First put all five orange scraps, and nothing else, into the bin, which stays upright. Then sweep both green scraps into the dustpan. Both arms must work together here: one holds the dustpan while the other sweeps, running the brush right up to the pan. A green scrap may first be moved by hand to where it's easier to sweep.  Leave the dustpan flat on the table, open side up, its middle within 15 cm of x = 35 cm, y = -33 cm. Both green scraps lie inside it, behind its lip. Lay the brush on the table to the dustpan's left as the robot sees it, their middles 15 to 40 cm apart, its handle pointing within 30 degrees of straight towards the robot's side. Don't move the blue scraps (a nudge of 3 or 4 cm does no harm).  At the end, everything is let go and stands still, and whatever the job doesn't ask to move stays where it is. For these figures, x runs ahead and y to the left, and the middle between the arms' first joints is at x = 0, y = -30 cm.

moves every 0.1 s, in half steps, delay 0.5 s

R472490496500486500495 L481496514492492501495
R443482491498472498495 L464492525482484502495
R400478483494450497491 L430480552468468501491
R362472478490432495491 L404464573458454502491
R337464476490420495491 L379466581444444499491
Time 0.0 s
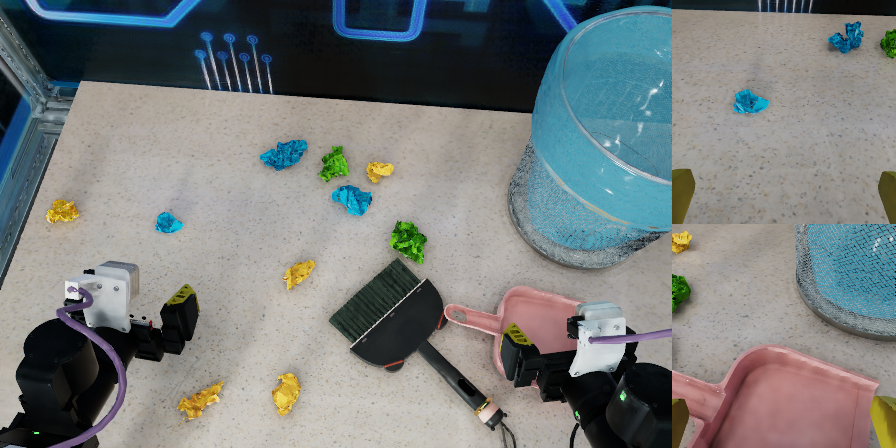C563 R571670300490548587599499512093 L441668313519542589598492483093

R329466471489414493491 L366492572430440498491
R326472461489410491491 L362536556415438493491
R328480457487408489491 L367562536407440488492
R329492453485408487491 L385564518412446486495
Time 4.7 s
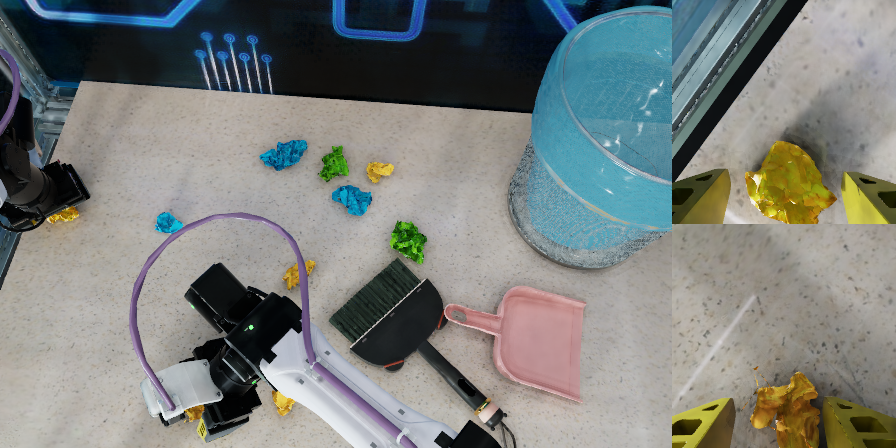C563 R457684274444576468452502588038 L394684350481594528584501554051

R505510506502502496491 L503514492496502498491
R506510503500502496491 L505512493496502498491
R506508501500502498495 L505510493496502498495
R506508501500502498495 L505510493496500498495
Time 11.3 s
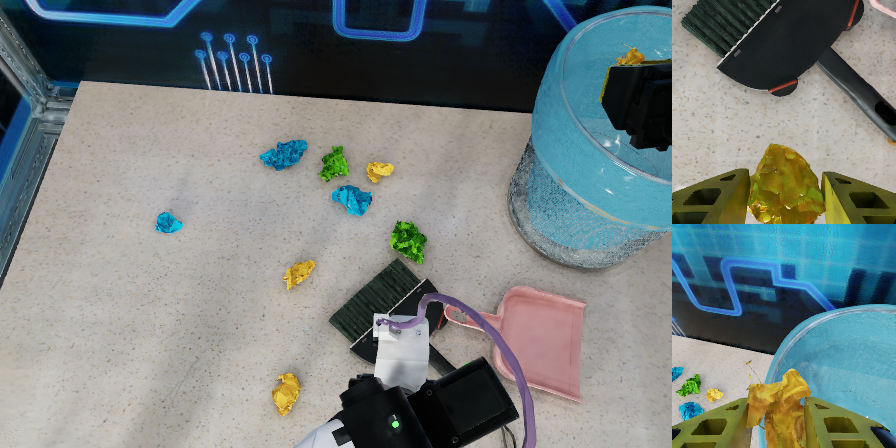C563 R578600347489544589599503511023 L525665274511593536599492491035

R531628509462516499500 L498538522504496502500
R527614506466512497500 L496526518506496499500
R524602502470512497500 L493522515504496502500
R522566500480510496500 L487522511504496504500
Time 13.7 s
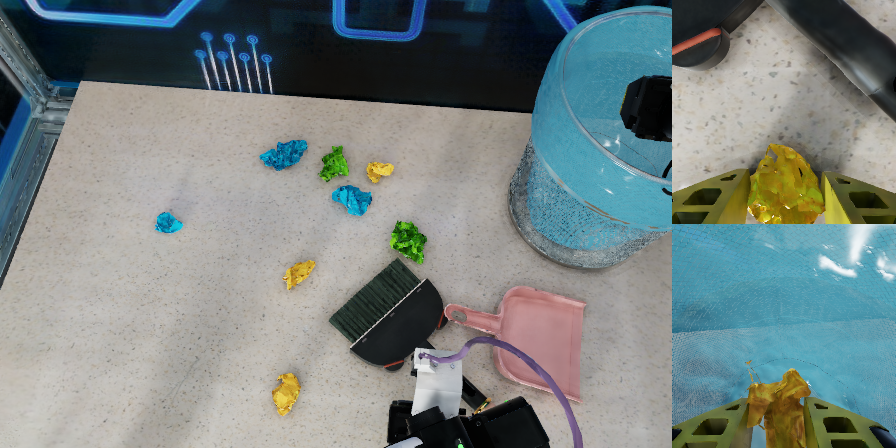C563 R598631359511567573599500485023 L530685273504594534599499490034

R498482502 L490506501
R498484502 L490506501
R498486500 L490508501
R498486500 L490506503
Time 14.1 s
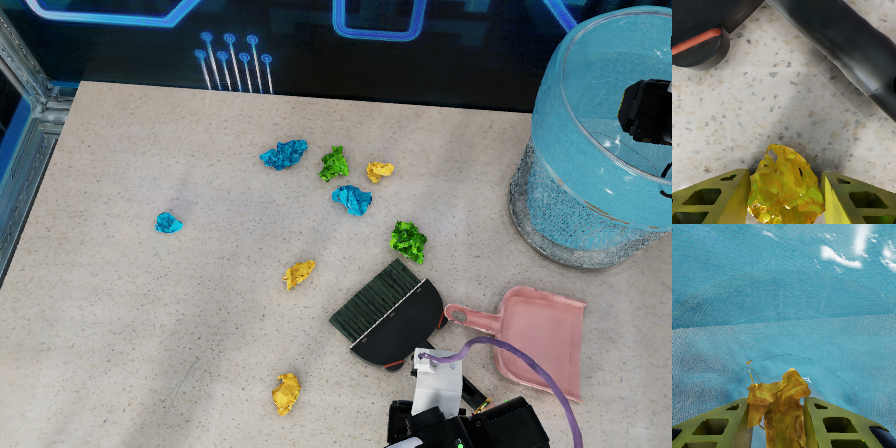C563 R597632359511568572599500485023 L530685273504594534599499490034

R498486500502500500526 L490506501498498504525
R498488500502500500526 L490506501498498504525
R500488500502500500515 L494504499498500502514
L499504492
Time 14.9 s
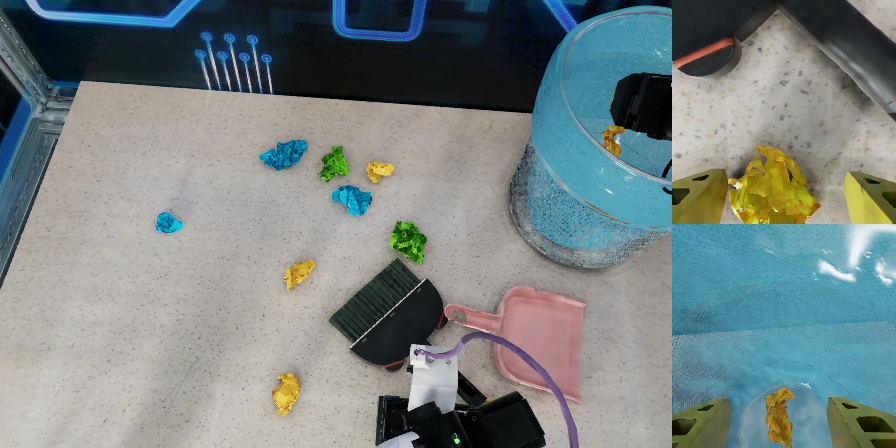C563 R598630359511566574599500485048 L529686274503594534600500492058

R493336466540500494500 L500388496502502498500
R491282463555500491500 L502342504503502492500
R463290447556500493500 L485322533511502487505
R436330435548502494500 L459312558517504484505
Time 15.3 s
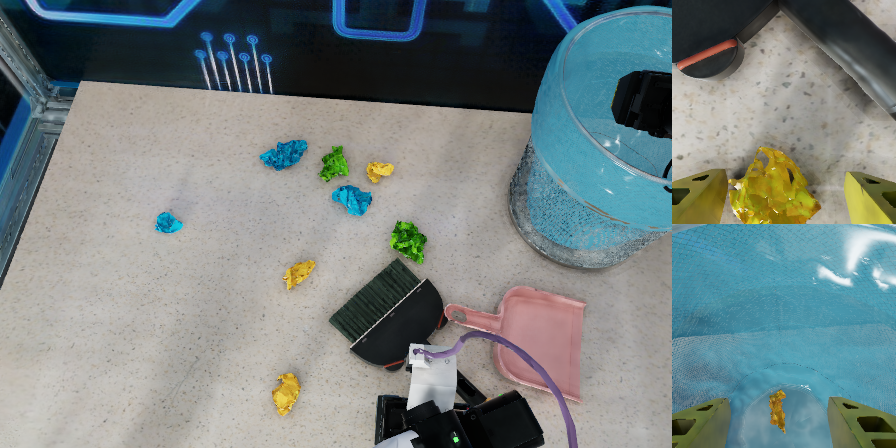C563 R598628359511565575599500485048 L529686274502594534600501492058

R399418429524506498500 L424338593523506486508
R372478433508508499500 L408366619527510486506
R364522434494512503505 L399404625529514489507
R373540431488516503505 L411424630531518489500
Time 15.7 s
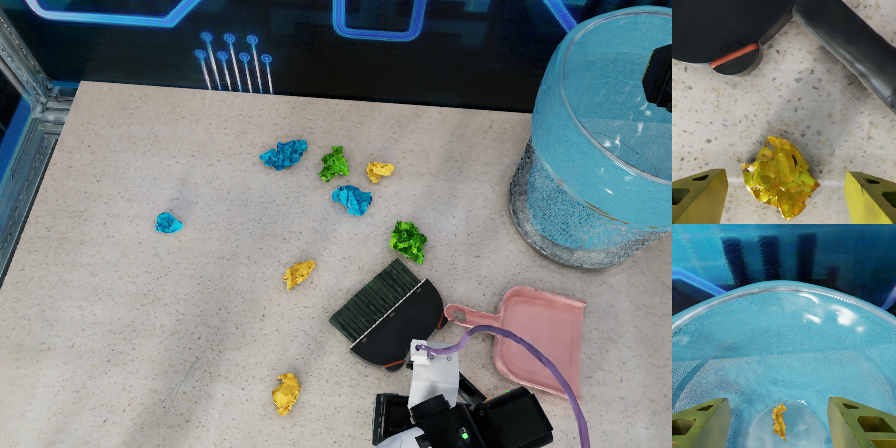C563 R597601352513547587599500485048 L528677274499594533600504492061

R383552424486522501500 L427424633535520487500
R388566414482524502500 L436416638539522485500
R391586407476524500500 L436408640541522482500
R397600407472524500500 L436406642540522480500
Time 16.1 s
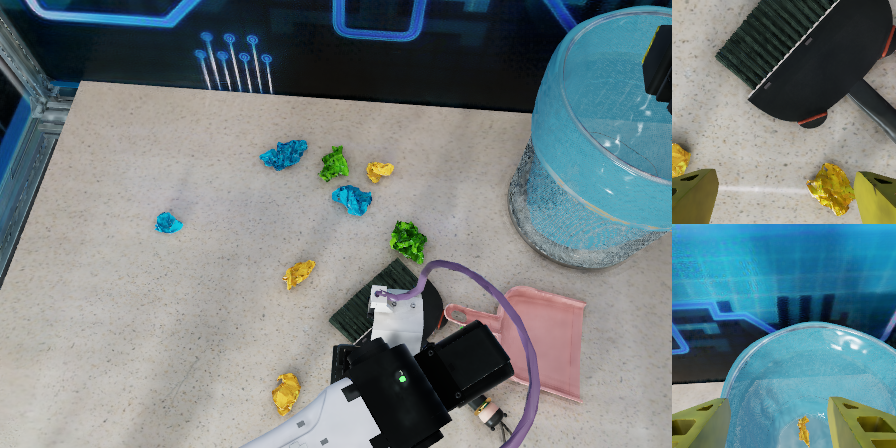C563 R572590338511540591599501488052 L507664291498593538600505493071

R405616406468526499500 L442400636540524478500
R413626403468526499500 L447396631540526478500
R419638407466524499500 L466396609540526478500
R422654411464524497500 L482394594538524479500
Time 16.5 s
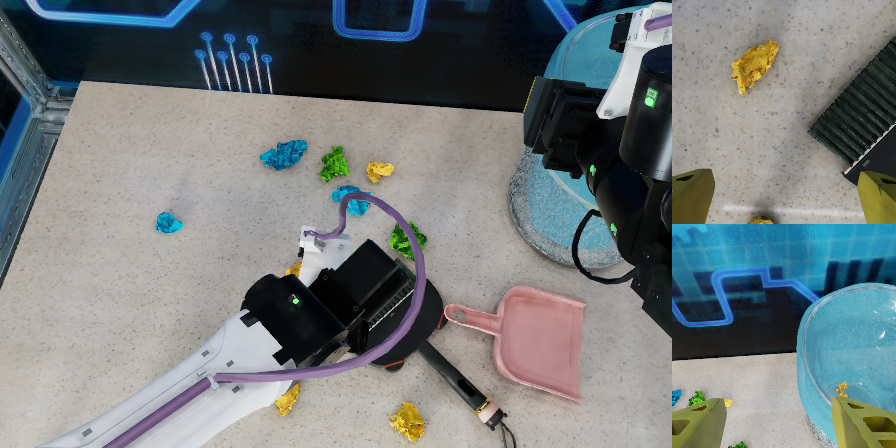C563 R550595327511545589599503486053 L491664308497590544599508491072

R422664417464522497500 L510400563534522481500
R418676417461522493500 L528406540530520481500
R420680415461520493500 L537408529529516483500
R422674415463520493500 L536410525527514484500
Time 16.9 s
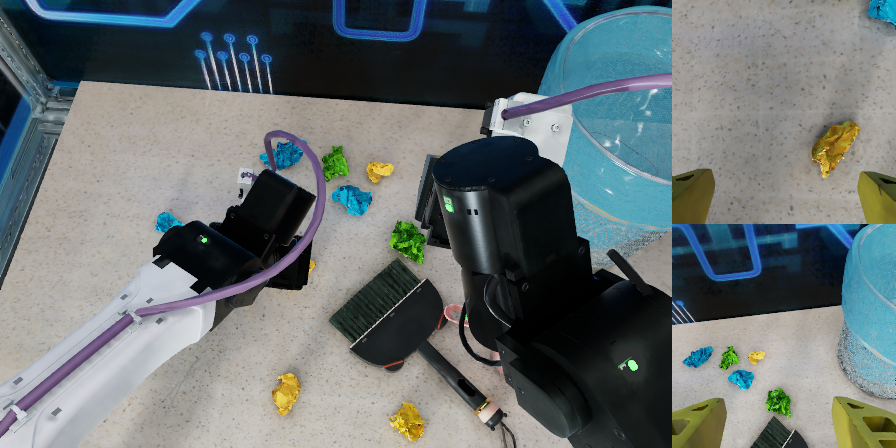C563 R528609311511557582598507482053 L473662328500586551599507489072

R424668412465518493500 L532412523525512484500
R424666408465518495500 L532412523524510482500
R422662409465516495500 L528414522525508484500
R422654409466514497500 L522424520521506486500
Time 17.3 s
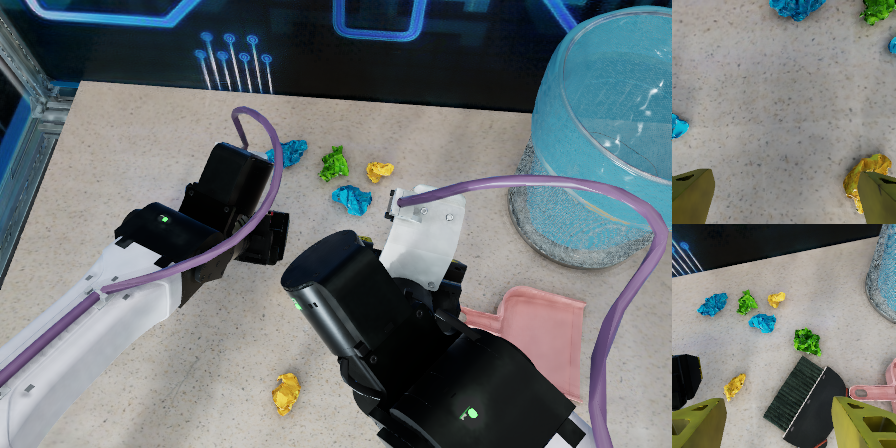C563 R509628299511569572597510476053 L471661332502584554599507485072

R437630421470512499500 L514448517515504491500
R452610430474510496500 L507478511508502495500
R482576451481508492500 L502502502
R503554468487506489500 L500510498
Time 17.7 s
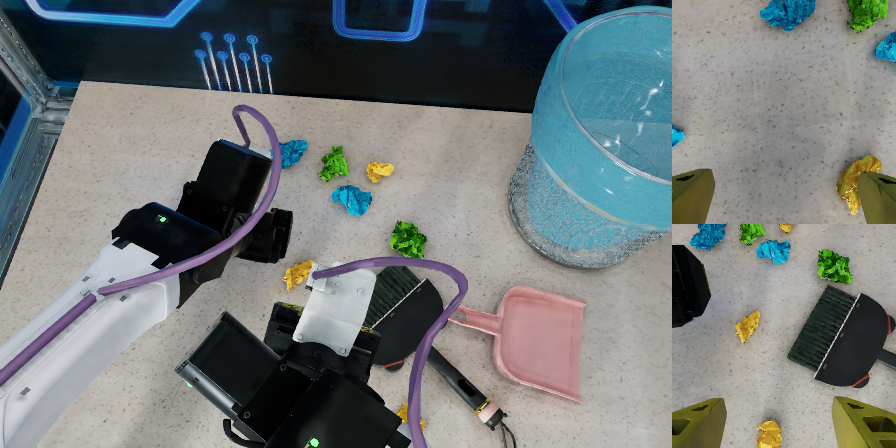C563 R493650288511579561595510470053 L474655333508581558598503482072

R520540476489504485500 L498510498
R522538480490502483500 L498510498
R524536482490502481500 L498510498
R524536482490500481500 L498510498
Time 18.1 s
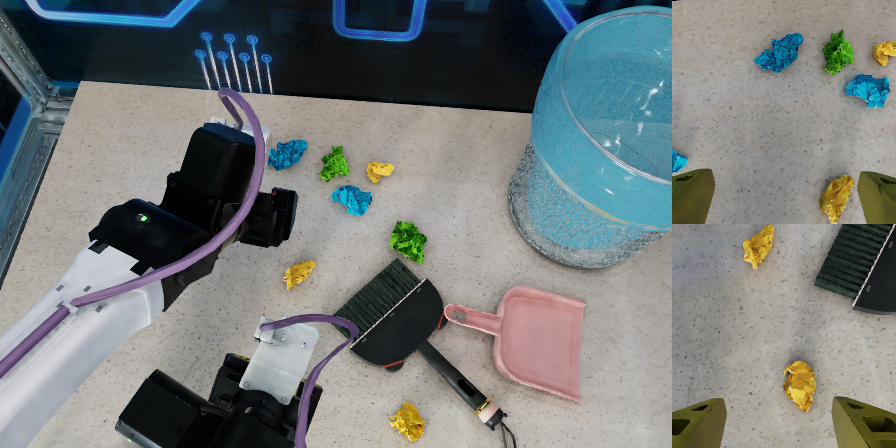C563 R482661280507584554593513467053 L475649335512577563598501480072

R523534484492500481500 L498510498
R517526486495500484500 L498510498
R511516491497500490500 L500510498
R508504495499500494500 L498510498
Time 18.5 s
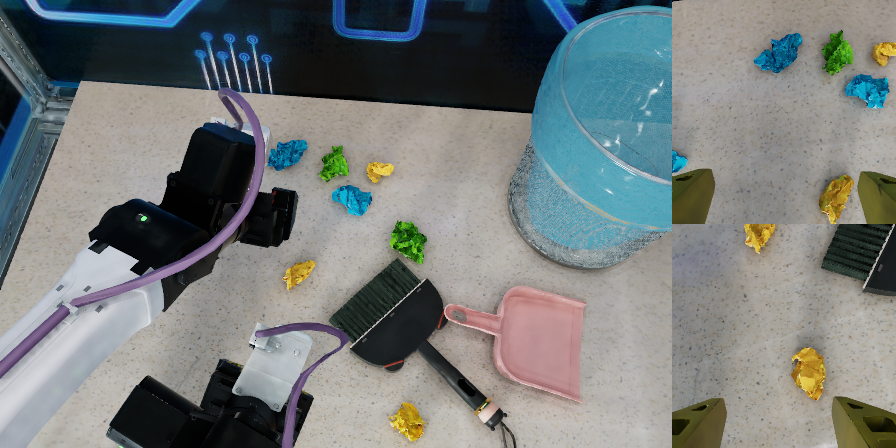C563 R482662280507585553592514465053 L475649335512577563598501480072

R504498500 L498510498
R504498502 L498510498
L498508498
L498508498
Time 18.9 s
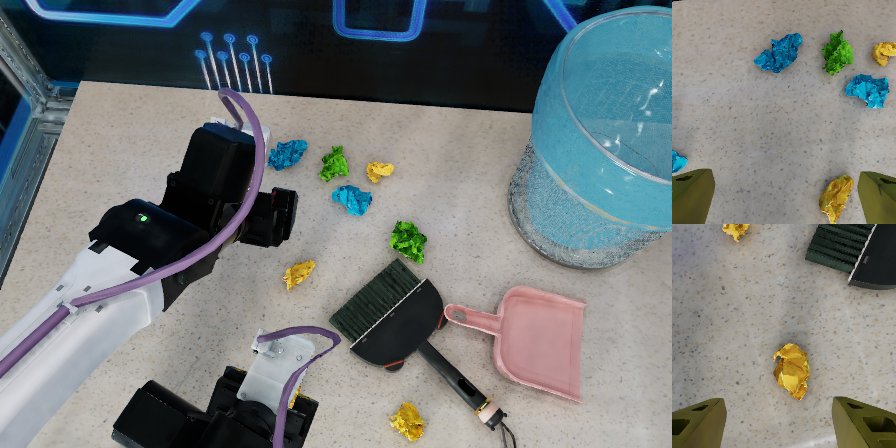C563 R484666277513586549593506464053 L475649335512577563598501480072

L498510498
L500508498
L500508498
R501522510500494498500 L500508498
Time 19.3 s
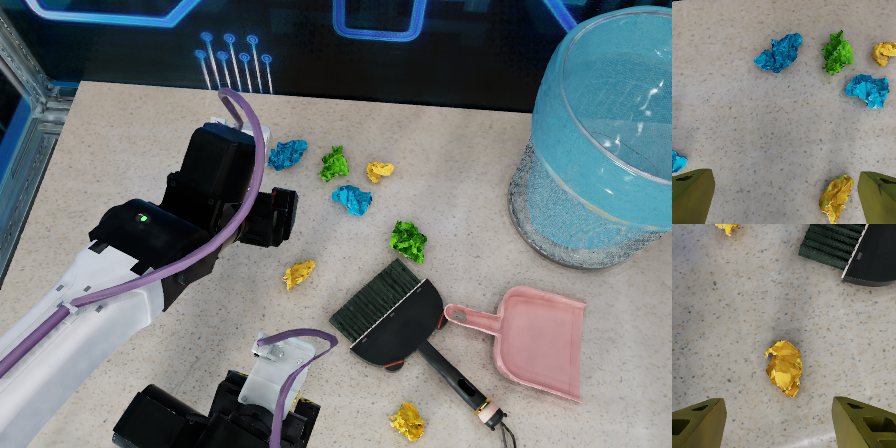C563 R485666277514586549593505464053 L475649335512577563598501480072

R501548516498488496500 L498508498
R504576524495484494505 L500508498
R499592532495484494505 L500508498
R495588539496488496500 L500508498
R493578539496490500500 L498508498
R493558529496492502500 L498506498
R492544519499494506500 L500504498
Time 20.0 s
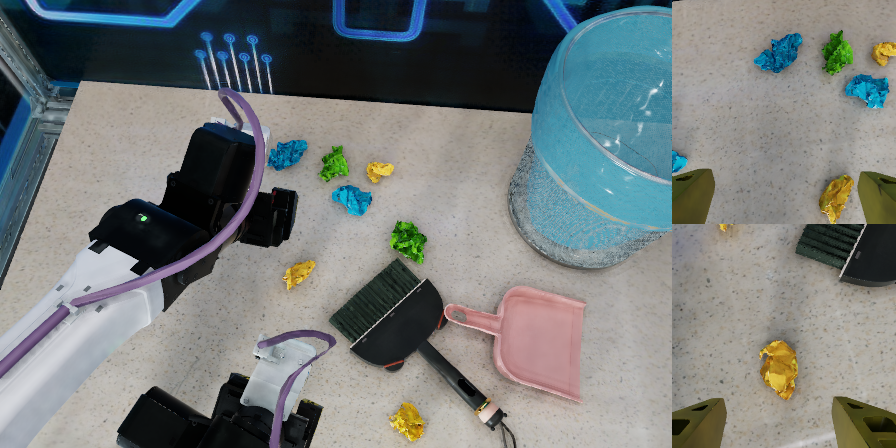C563 R486672277516586548595500468056 L475649335512577563598501480072

R489534513499496506495 L500504498
R493530509499496506495 L500504498
R493524509499498506491
R495520508497498506491
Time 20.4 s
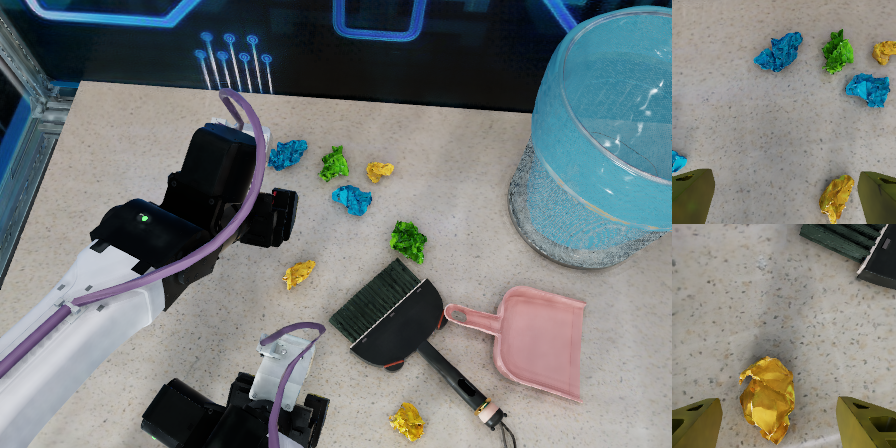C563 R487683281518586547596496471057 L475649335512577563598501480072

R495516508497498506491
R495516508496498504491
R497516506496498504491
R496514504496498504491
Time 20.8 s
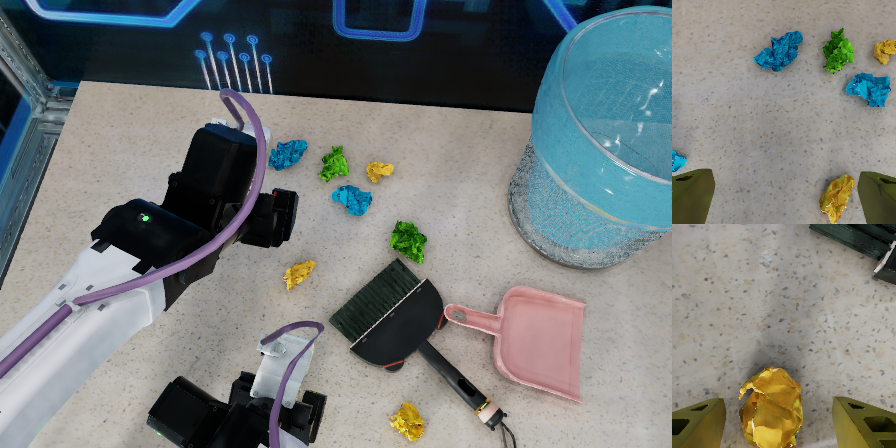C563 R487685281517586548596496472050 L475649335512577563598501480072

R498512502496498502491
R498508500496498502491
R498506498498500500491
R498506498498500500491
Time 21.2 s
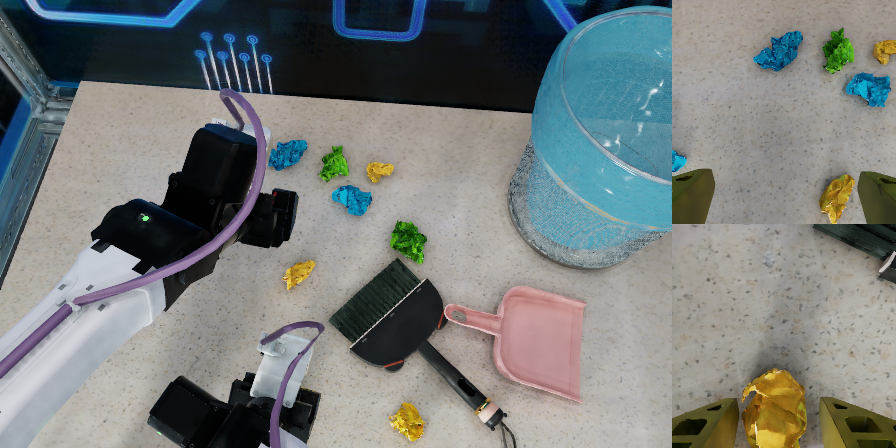C563 R486686282516586548596498472034 L475650335512577563598501480072

R500504496498500500495
R500504498498500500495
R495466490500500504495
R491426485503500506506
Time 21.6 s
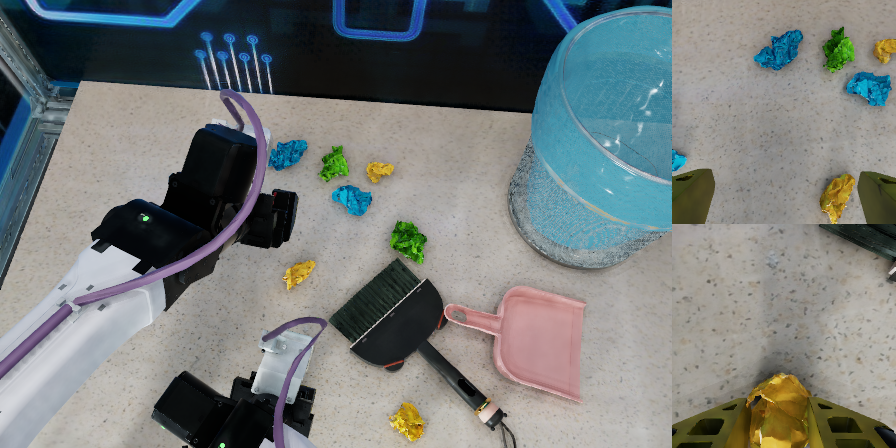C563 R486686282515587548596498473025 L475650335512577562598501480072

R498372482505500506500
R508318481509500507500
R536282499517500507500
R564268514525498506500
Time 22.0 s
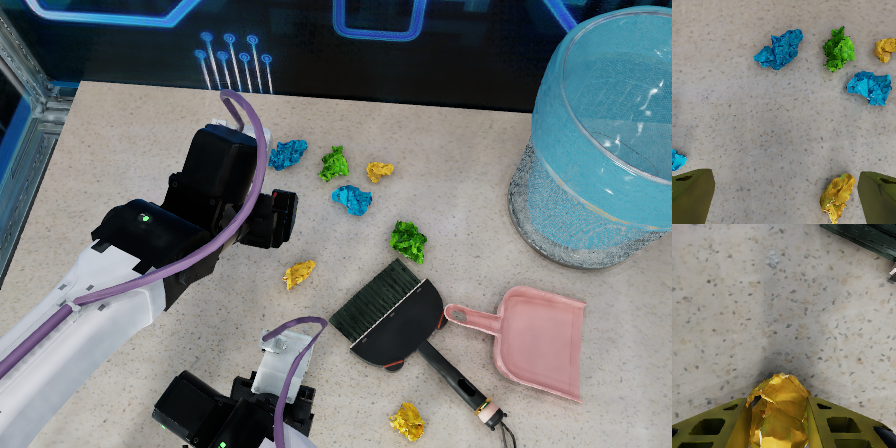C563 R486686282515587547596498473025 L475650335512577562598501480072

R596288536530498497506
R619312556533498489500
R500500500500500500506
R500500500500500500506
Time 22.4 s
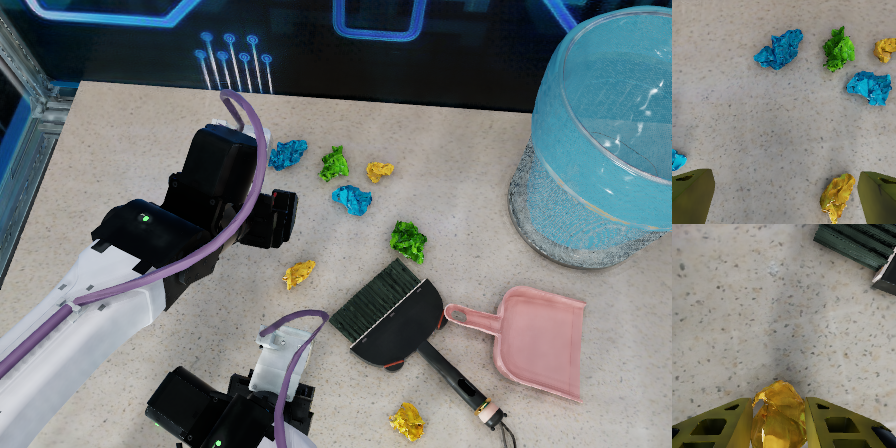C563 R486674282513587548596500473022 L475650335512577562598501480072

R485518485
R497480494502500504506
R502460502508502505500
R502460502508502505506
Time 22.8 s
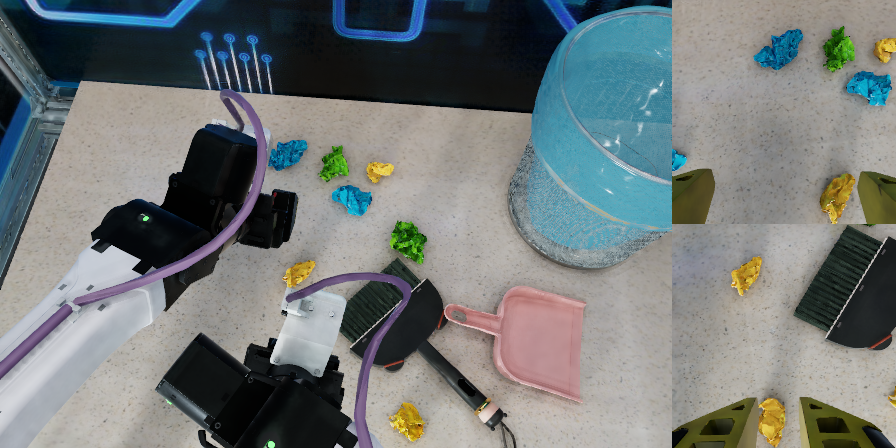C563 R496651289509582556596508473017 L475650335512577562598501480072

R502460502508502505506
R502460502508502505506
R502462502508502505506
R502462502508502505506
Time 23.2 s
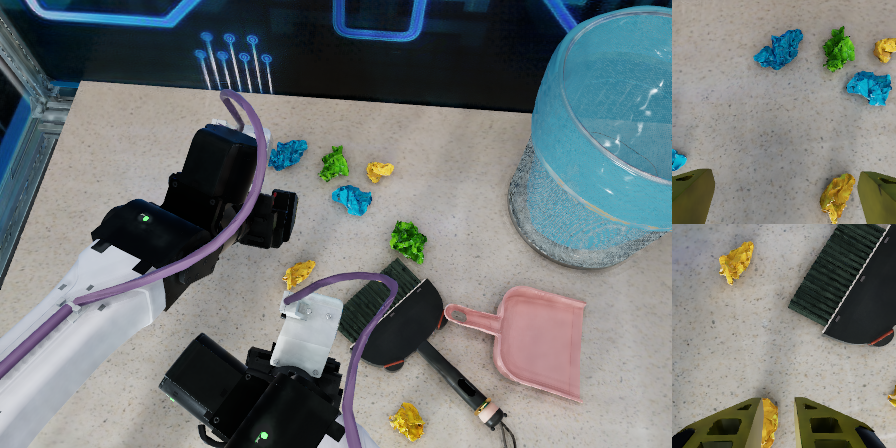C563 R493658286511585551597503475011 L475650335512577562598501480072

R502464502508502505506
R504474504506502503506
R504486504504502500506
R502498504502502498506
